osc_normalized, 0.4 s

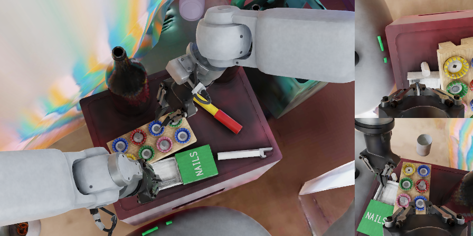R 389 -79 443, -13 48 -87, 97 26 0, 16. L 277 -36 363, -3 -35 -94, 100 -9 0, 3. Camera 136 -25 1389, 25 -10 -96, -36 -93 0

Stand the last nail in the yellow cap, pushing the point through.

[0.000, 0.000, 0.000, 0.000, 0.000, 0.000, 0.66, 0.022, 0.022, 0.280, -0.063, 0.321, 0.378, 1.00]
